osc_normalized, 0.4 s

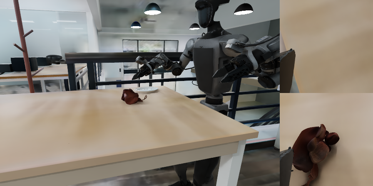R 358 -145 122, 83 27 -49, 14 -95 -28, 80. L 163 273 175, 77 -32 -56, -38 -92 1, 80. Camera 537 703 252, -22 -94 -25, -97 23 0

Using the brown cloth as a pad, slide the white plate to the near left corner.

[0.039, 0.196, -0.054, -0.141, 0.138, -0.035, -1.00, 0.000, 0.000, 0.000, 0.000, 0.000, 0.000, -1.00]
